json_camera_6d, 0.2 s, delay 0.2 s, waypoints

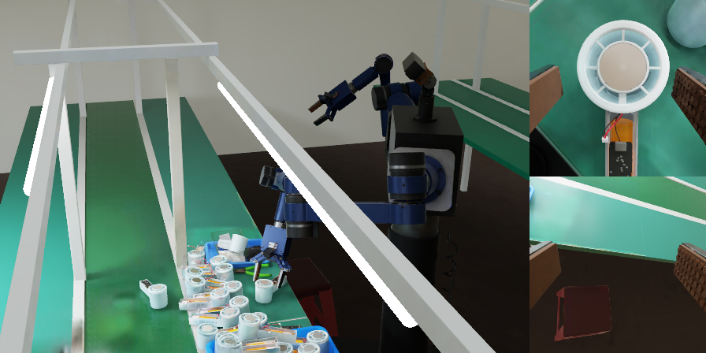R 181 -223 2464, -77 56 32, -18 -66 73, 75. L 6 334 2017, -23 97 -4, -86 -18 47, 74. Base. Camera 1104, 0 -93 -37
{"right": {"position": [0.181, -0.223, 2.464], "rotation": [-0.616, -0.499, -0.610, -0.180, -0.664, 0.726], "gripper": 0.075}, "left": {"position": [0.006, 0.334, 2.017], "rotation": [-0.449, -0.142, -0.882, -0.864, -0.183, 0.469], "gripper": 0.074}, "base": [0.000, 0.000, 0.000]}

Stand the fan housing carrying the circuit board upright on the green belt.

{"right": {"position": [0.181, -0.223, 2.465], "rotation": [-0.621, -0.503, -0.601, -0.176, -0.657, 0.733], "gripper": 0.075}, "left": {"position": [0.003, 0.344, 2.016], "rotation": [-0.444, -0.136, -0.886, -0.867, -0.186, 0.463], "gripper": 0.044}, "base": [0.000, 0.000, 0.000]}
